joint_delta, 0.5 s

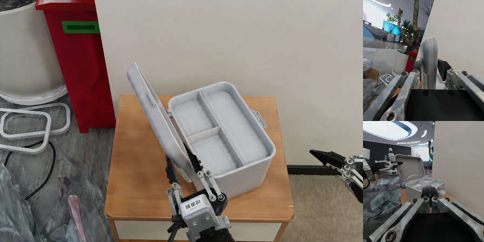R joints -16 60 6 71 39 -12 -50, 703 -67 629, 50 86 3, 86 -50 7, 0. L joints 26 -71 10 -103 -38 6 -66, 679 183 671, 92 35 17, 28 -90 32, 32. Camera 301 195 1263, 60 -3 -80, -2 -100 2

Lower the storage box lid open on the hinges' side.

L573490400439372398533499
